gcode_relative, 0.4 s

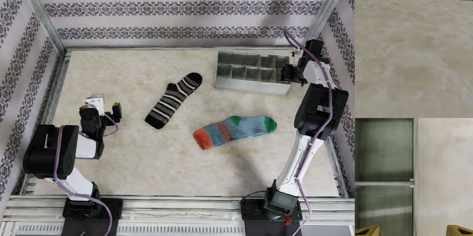R 522 -451 78, 50 -5 -87, -12 -99 -1, 41. L 377 312 81, 93 8 -35, 8 -100 0, 93. Camera -176 -5 966, 49 2 -87, 1 -100 -2

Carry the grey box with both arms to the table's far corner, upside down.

T1 G91 G1 X6.5 Y-0.9 Z-16.5 A0.2 B-0.3 C0.1 S40.3
